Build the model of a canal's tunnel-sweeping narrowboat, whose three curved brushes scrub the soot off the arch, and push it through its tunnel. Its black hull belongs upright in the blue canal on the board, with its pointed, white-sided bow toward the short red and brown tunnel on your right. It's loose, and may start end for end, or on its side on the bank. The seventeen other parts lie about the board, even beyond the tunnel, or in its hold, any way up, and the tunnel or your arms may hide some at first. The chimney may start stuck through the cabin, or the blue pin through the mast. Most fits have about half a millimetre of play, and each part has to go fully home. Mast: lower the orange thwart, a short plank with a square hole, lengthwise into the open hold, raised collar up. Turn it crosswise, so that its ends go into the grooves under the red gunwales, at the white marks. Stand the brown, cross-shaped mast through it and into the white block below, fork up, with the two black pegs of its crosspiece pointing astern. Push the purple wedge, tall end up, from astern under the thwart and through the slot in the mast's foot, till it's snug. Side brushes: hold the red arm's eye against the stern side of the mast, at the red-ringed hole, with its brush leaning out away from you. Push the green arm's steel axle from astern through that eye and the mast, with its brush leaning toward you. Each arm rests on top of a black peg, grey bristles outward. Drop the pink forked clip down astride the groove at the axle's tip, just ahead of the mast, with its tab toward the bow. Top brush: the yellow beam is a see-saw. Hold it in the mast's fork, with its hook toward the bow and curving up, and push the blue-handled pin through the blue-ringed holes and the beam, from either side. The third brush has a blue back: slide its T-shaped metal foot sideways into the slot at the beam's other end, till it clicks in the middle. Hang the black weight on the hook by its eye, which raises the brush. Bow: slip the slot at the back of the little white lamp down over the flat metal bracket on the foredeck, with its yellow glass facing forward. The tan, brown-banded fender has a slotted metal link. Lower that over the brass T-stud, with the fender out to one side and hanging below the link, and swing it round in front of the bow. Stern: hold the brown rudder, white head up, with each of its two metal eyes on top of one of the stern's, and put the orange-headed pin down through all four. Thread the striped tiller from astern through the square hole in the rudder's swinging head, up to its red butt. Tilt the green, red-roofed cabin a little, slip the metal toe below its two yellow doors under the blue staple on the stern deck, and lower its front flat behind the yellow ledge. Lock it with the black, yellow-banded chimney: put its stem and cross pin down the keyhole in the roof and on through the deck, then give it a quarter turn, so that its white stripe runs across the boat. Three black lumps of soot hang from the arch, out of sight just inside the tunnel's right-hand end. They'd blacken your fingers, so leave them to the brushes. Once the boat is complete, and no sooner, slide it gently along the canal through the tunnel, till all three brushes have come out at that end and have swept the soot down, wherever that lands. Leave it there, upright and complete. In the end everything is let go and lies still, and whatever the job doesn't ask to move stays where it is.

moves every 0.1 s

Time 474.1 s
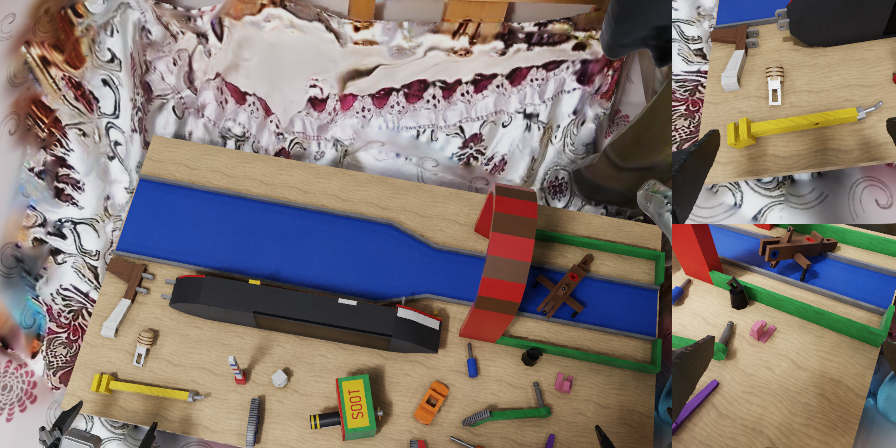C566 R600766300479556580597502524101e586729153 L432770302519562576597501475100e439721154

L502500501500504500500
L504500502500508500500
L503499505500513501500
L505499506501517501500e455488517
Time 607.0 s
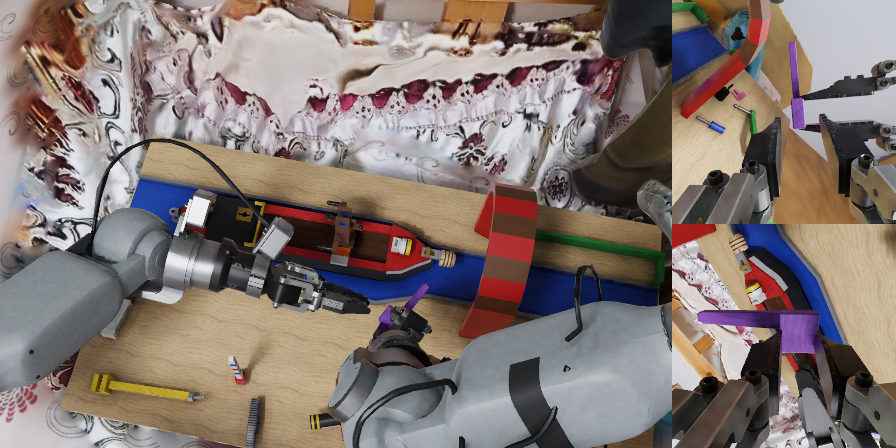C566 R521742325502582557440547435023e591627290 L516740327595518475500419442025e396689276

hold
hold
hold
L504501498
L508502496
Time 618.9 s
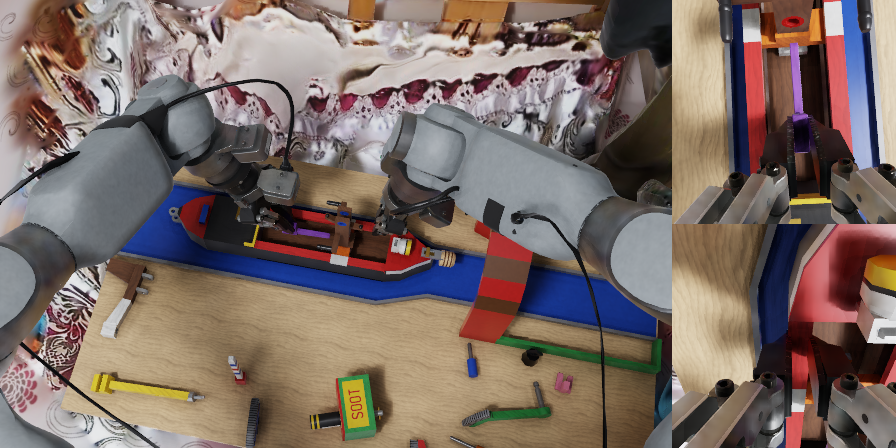C566 R519783372476597505480500402013e584661307 L489777370539592493482500402010e421674300

L502511500501500501492
L501508500
L502506499
L502506500
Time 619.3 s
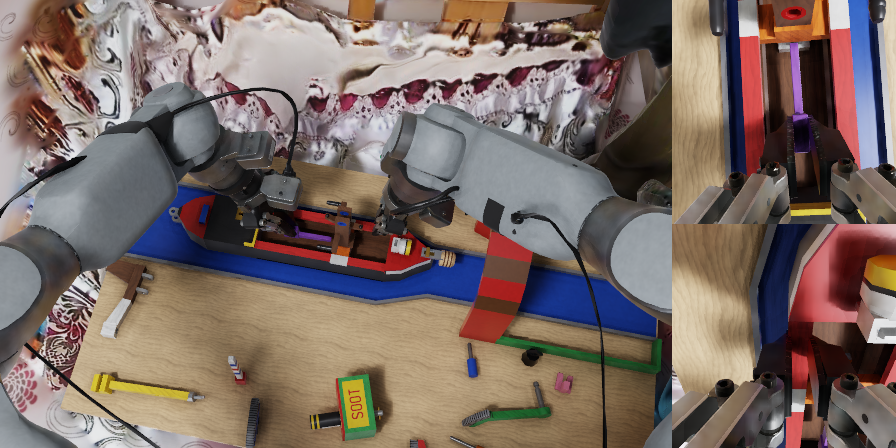C566 R519783372476597505480500402013e584661307 L490780370538592493482500402010e422676300

L501507500
L501505501
L501505501
L501506500
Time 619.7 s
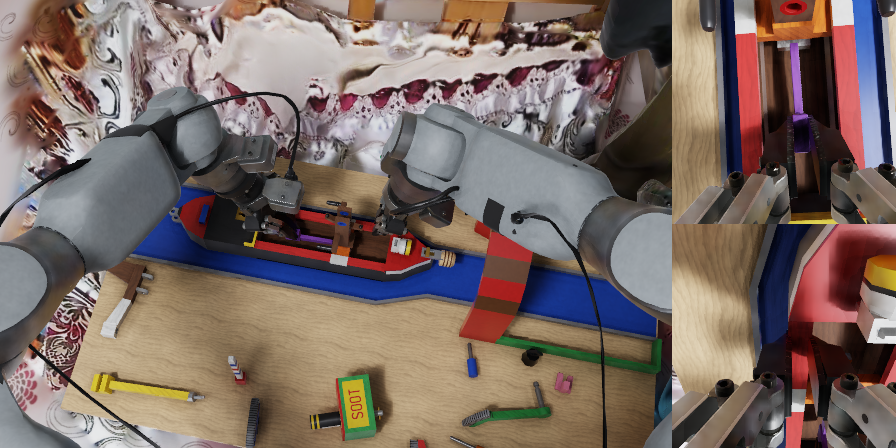C566 R519783372476597505480500402013e584661307 L490783370538592493482500402010e422677301

L501505500
L500503500
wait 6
L503499500
L505499500500501501492
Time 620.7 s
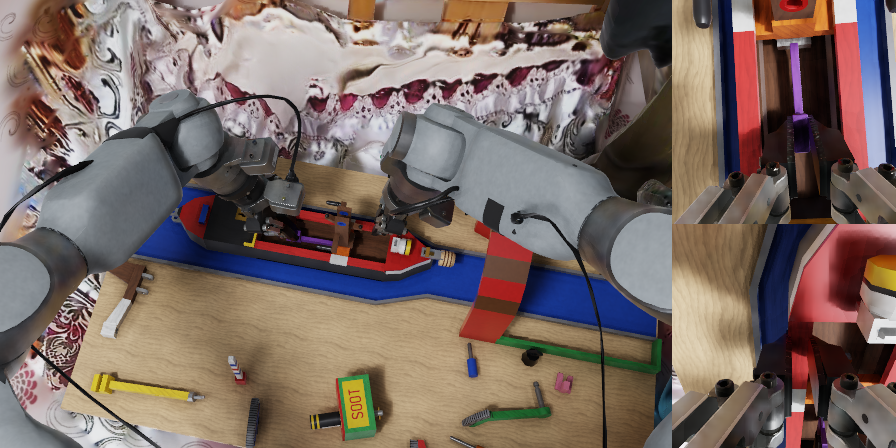C566 R519783372476597505480500402013e584661307 L490784370538592493482500402010e423677301

L506499499
L505499499
L502498500
L502498501
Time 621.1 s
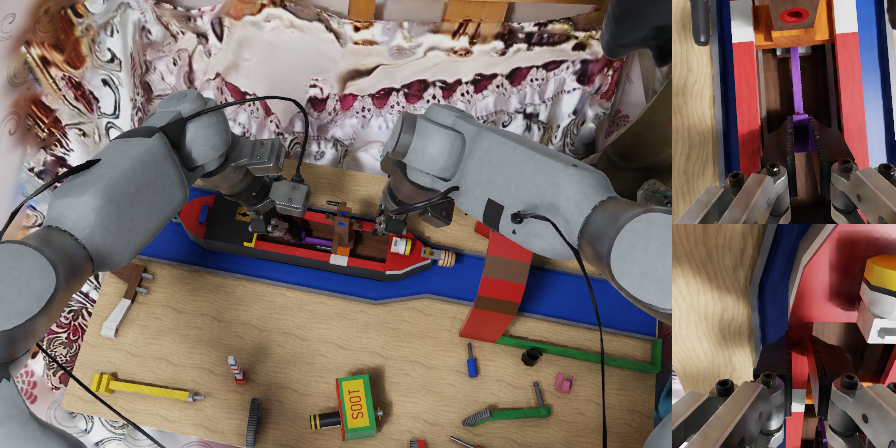C566 R519783372476597505480500402013e584661307 L492784370537593493481500402010e424677302

L502498501
L502497501
L501497500
L501497500
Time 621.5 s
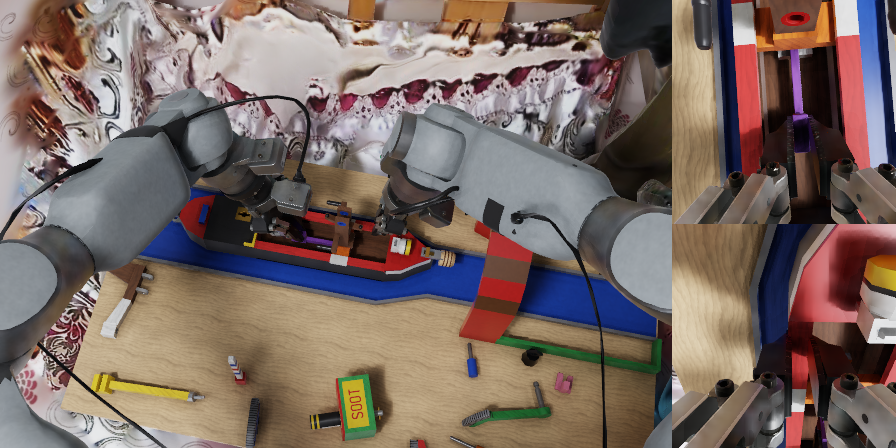C566 R519783372476597505480500402013e584661307 L492784370537593493481500402010e424677302

L501498499
L500499499
hold
L500499499
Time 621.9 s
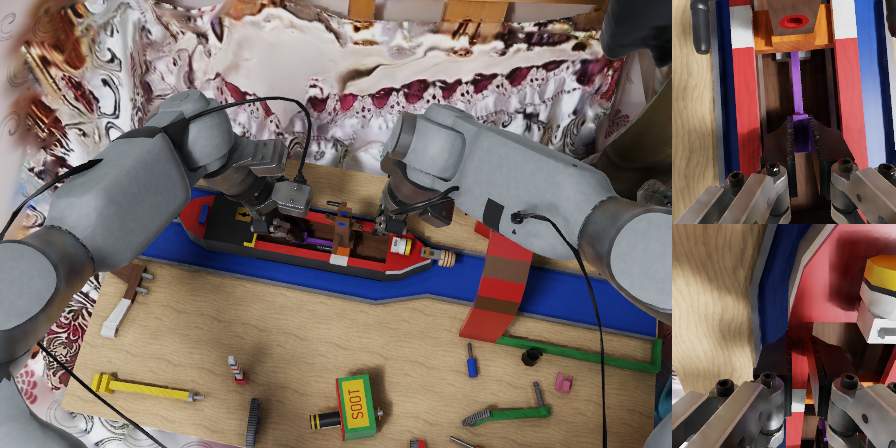C566 R519783372476597505480500402013e584661307 L493784369537593493481500402010e424677302

L500500500
hold
L500499501
hold
L501499501
L501498501
L501498501
L501497501
L504498500
L506499499
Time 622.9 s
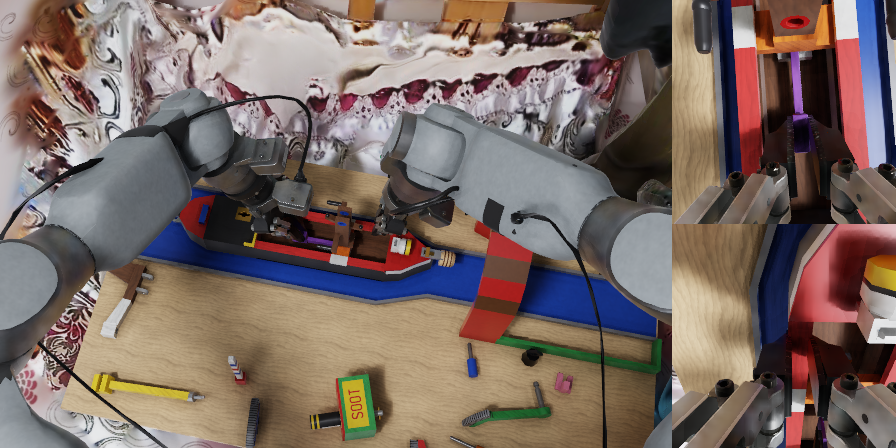C566 R519783372476597505480500402013e584661307 L493784369537593493481500402010e424677302

L508499498
L507499498
L507499499
L507499499
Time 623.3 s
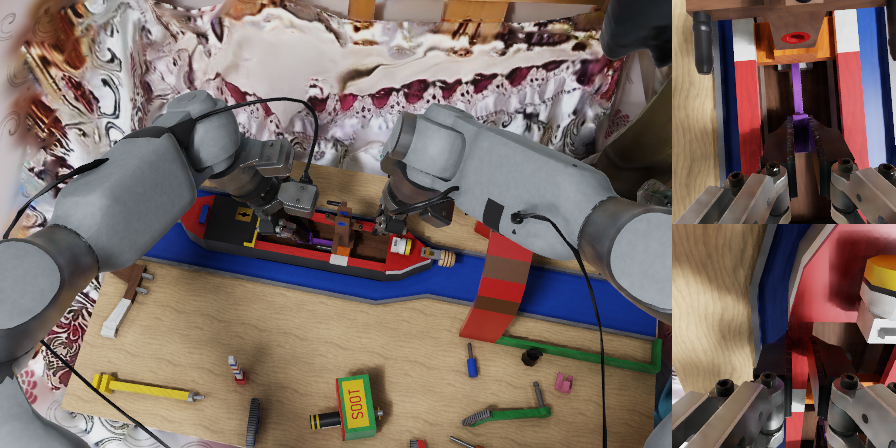C566 R519783372476597505480500402013e584661307 L495784369537593493481500402010e425677302

L508499498
L507499498
L508499498
L508499498
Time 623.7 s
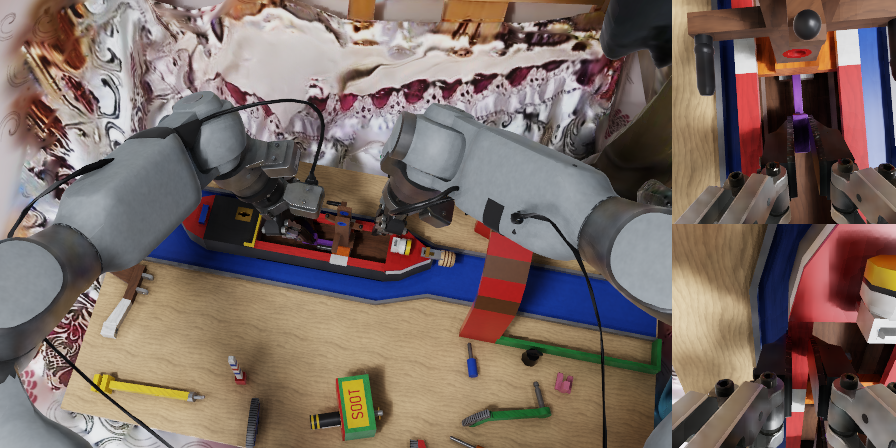C566 R519783372476597505480500402013e584661307 L497784369537593493481500402010e425677303

L509499498
L507499499
L507499499
L507499498
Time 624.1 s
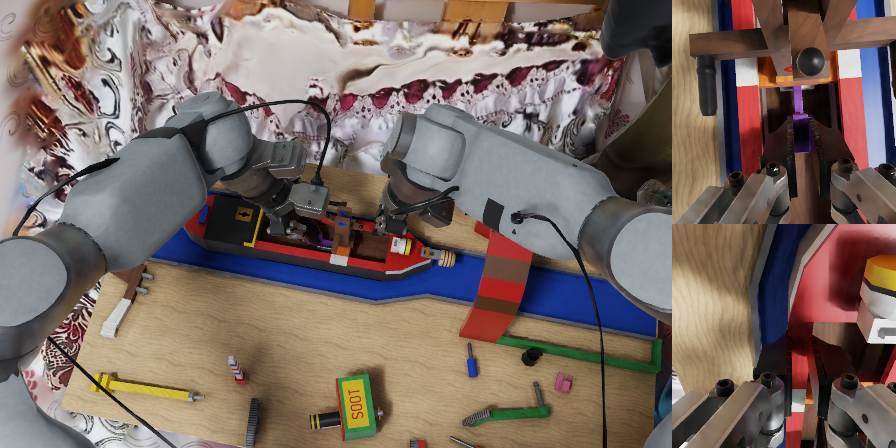C566 R519783372476597505480500402013e584661307 L498784368536593493481500402010e426677303

L509499498
L508499498
L507499499e499504500
L506499499
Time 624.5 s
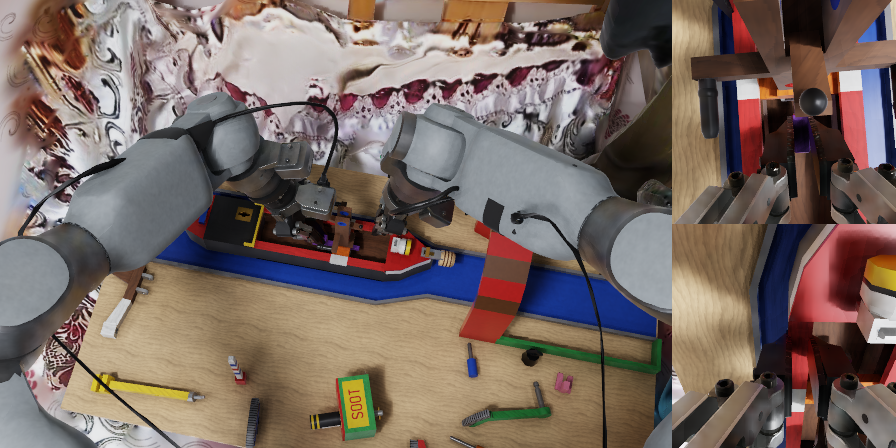C566 R519783372476597505480500402013e584661307 L501783368536593493481500402010e426677303

L507499498
L505499499
L505499499
L505499499
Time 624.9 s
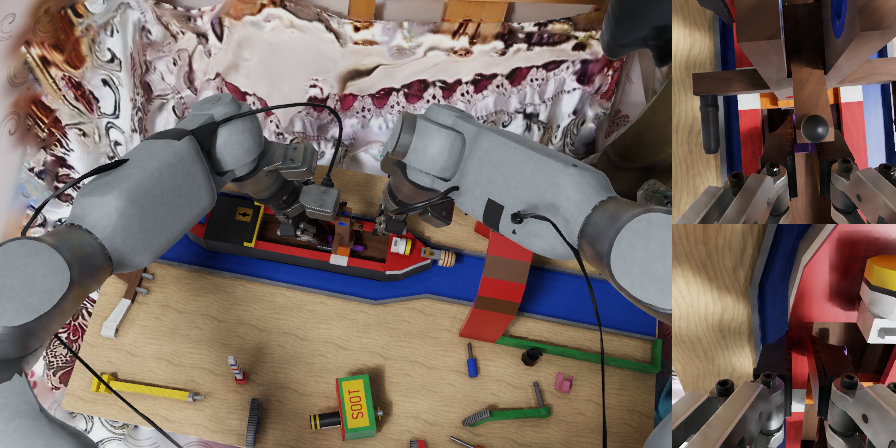C566 R519783372476597505480500402013e584661307 L502783368536593493481500402010e427678303

L506499499
L507499499
L506499499
L506499499
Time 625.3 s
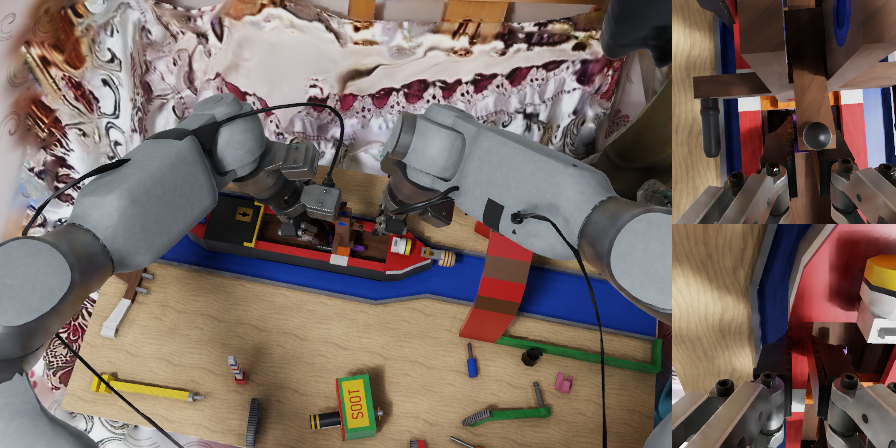C566 R519783372476597505480500402013e584661307 L502783368536593493481500402010e427678303

L505499499
L503499499
L503499499
L503499499
L503499499
L503499499
L503499499
L503499499
L503499499
L503499499
R499500500500500500514 L503499499500500499514
R499500500500500500514 L503499499500500499507
R500500500501500500513 L502500500500500500505
R503501501501500500505 L498501501
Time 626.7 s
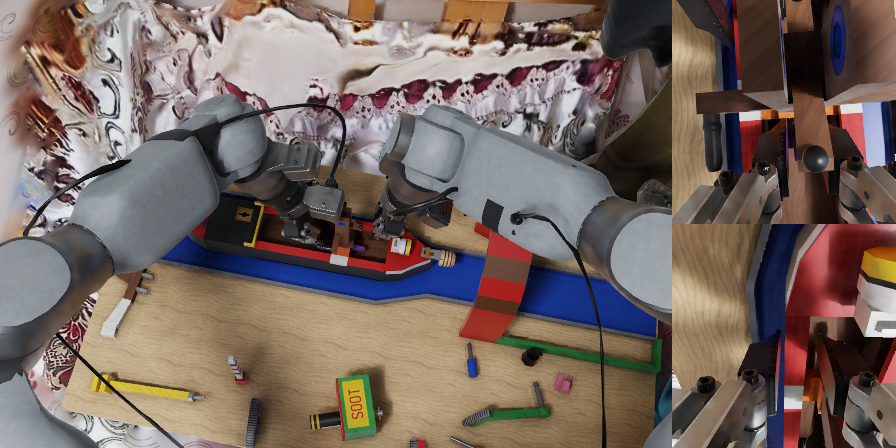C566 R519783372475597505480500402026e584661307 L504783367537593493481500402017e427678303

R502500501 L498501501
R502500502 L498501501
R502500502 L498501500
hold
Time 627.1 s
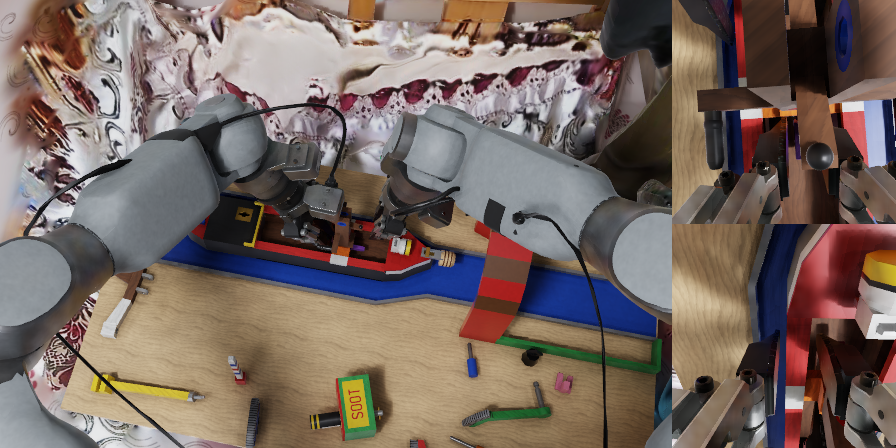C566 R519783372475597505480500402026e584661306 L503783368537593493481500402017e427678303

R502496500 L497496500
R503492500 L495492501
R505485499 L493485503
R506482498 L491481503
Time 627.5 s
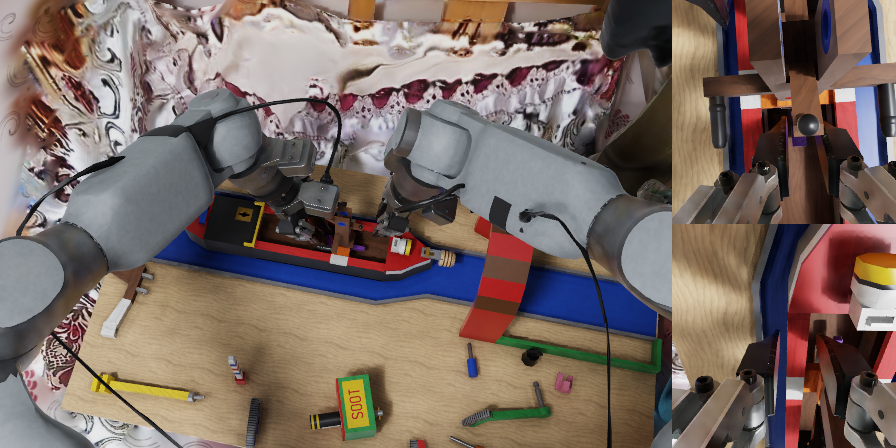C566 R520779372475597506480501402026e585658306 L501780368536593493481500402017e426676303

R505483499 L492482503
R503486499499500500500 L494485503
R501493499 L498492501
R501498500 L500496501
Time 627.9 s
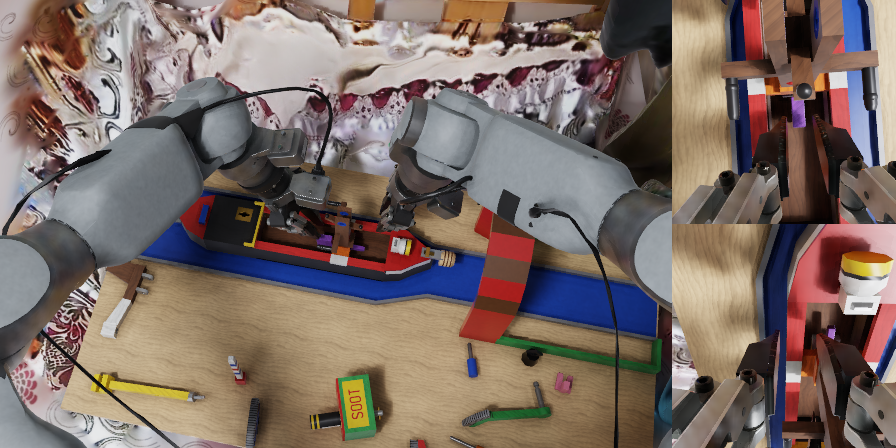C566 R521775372475597505480500402026e587655305 L499776368536593493481500402017e424674302

L501498500
L501498500
L501498500
hold
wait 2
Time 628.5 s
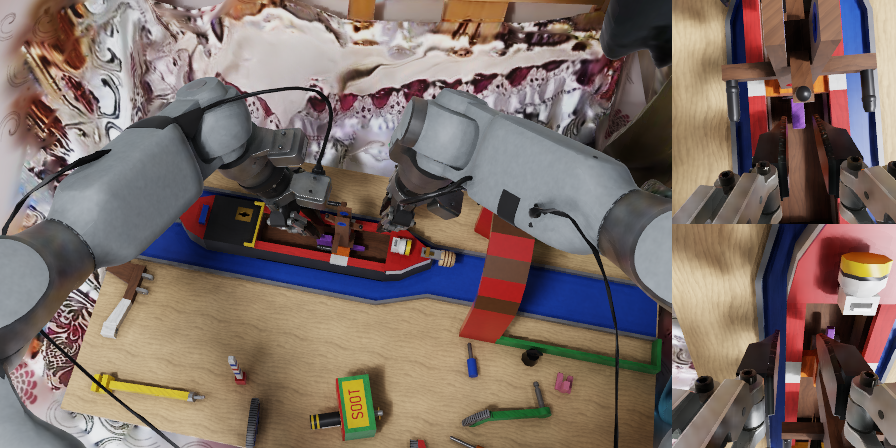C566 R521775371475597505480500402026e587655305 L499775368537593493481500402017e423673301

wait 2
R500494501 L495497493
R499488502500501502500 L490495486
R489481508501503507500 L485492477500501499500
R480479512501504511500 L483492470
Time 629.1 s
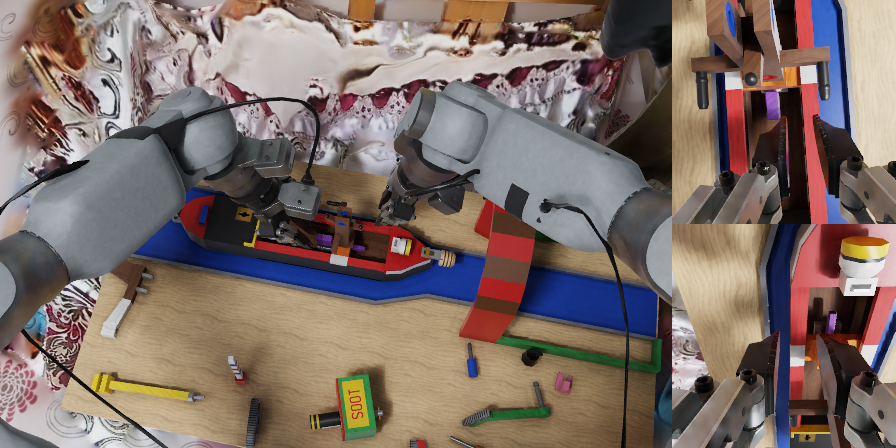C566 R519770373470595506477499403026e589654304 L495772362538592493481500402017e417671297

R475478514501504512500 L482491468
R478478515501505512500 L486491466499502500500
R480477516502506512500 L489491465e472501477
R481477517502506512500 L489492464500502499500e472504475
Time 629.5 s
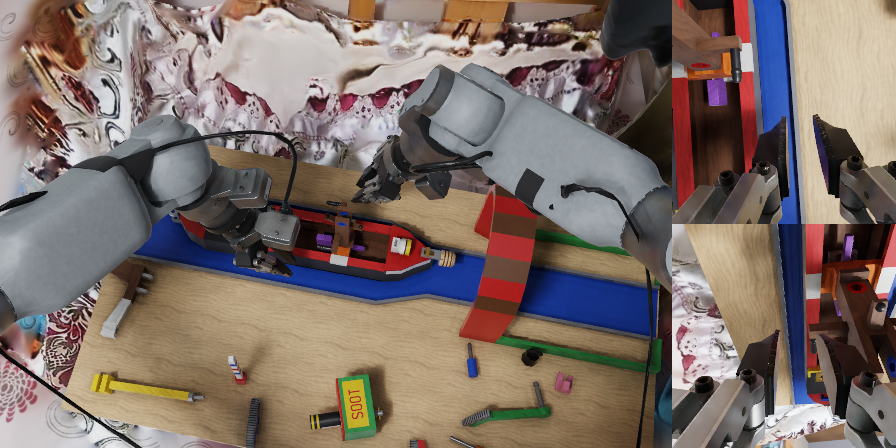C566 R511761379455589510471496405026e592656304 L489769349537592492480500402017e406669288

R486485510501503507500 L496494475
R488484510501504507500 L498495475
R486478514501506510500 L498492470
R486474517501507511500 L496491463500502500500
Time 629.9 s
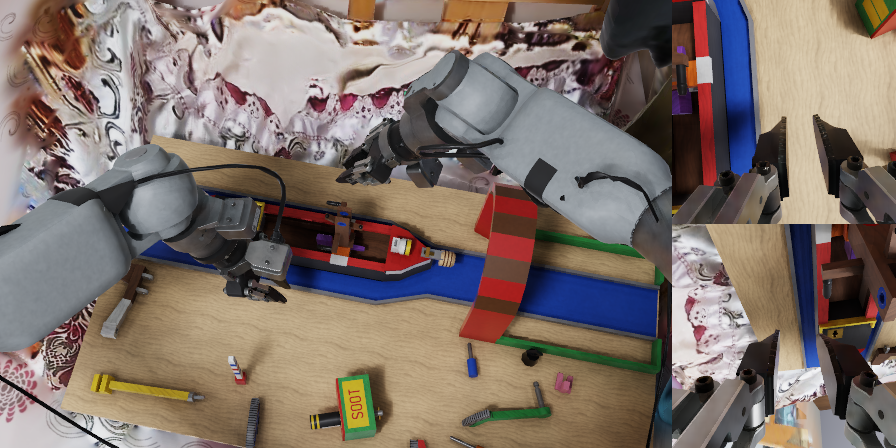C566 R505754384446583514464493407026e595657303 L487766338539592492479500402017e398669280

R490483511501504507500e502498499 L498496474
R492483511501504507505 L500497474e488506485
R493478514501507509505 L501496469499501499500e485508481
R492472518502508511500 L504494461
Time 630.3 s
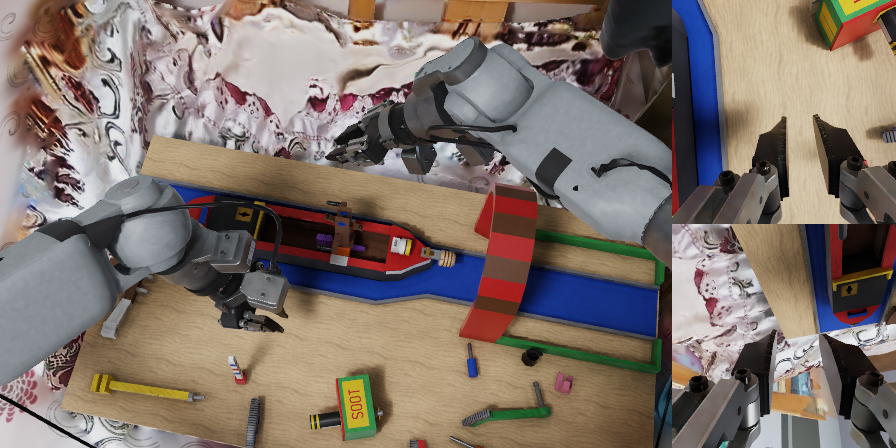C566 R502746389438576521457490410030e597657303 L487763327539592491478500402017e393670273

R493482510501504507500 L503497474
R493484509500504506507 L505497475500502499505
R494478514500507509507 L507496470501501500505
R497473518501509510505 L509496462500501500500
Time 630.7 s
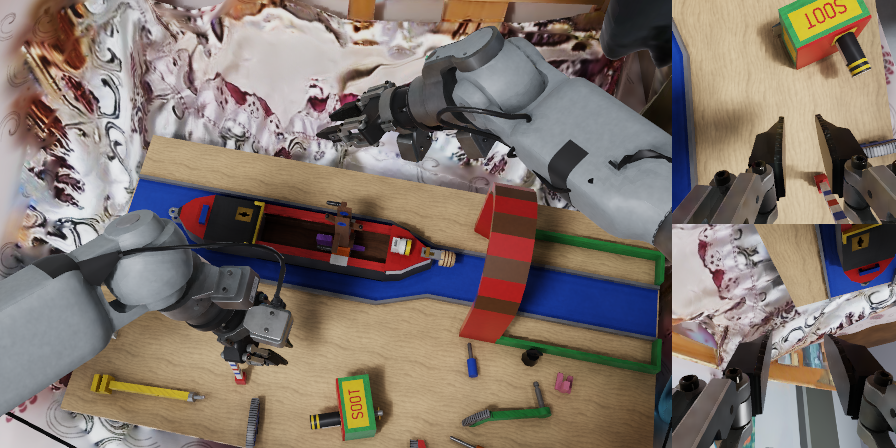C566 R500738394433569527451485414036e599658302 L489762316539591491477500403020e389670267

R499482511501506506500e504496498 L507497474
R497483509500505507508e503495498 L509499476500502499500
R499479513500507508508 L513500472
R503474517501509509506 L517500463
